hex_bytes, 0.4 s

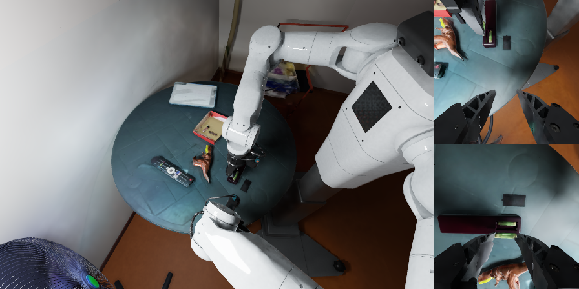R 67 695 354, 0 100 0, -47 -1 -88, 44. L 40 669 158, 18 93 33, 87 0 -49, 40. Camera 753, 0 82 57, 100 0 0

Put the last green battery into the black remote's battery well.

81080A84D79A7F57DE9458008008008008008007DB
